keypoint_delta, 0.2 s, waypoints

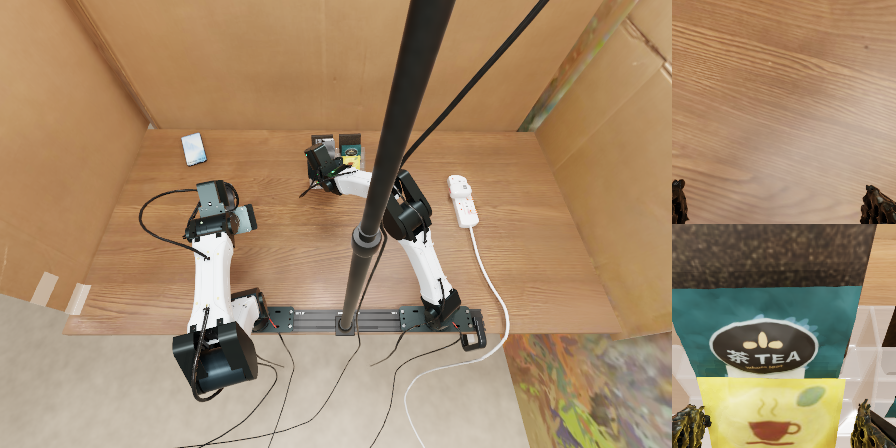R -31 815 688, -5 59 80, 100 0 6, 61. L -277 727 410, -15 82 55, 96 0 27, 76. Camera 899, 1 88 48, 100 -1 0

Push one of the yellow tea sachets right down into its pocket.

R502502476508471519499469517 L500500500504501501496500499
